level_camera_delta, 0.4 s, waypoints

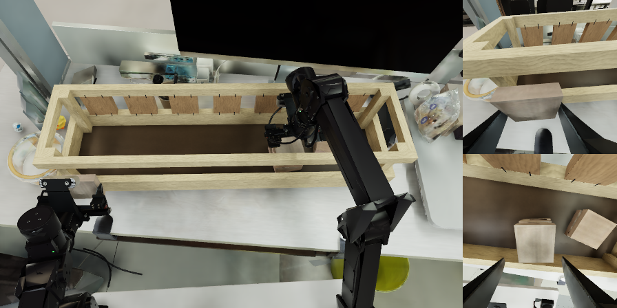R 181 730 415, -3 99 10, 98 1 17, 87. L -337 749 287, -1 44 90, 100 0 1, 77. Camera 892, 3 89 46, 100 -3 0

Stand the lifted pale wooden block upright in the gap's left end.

R500499500500500500500 L500500510500499499459
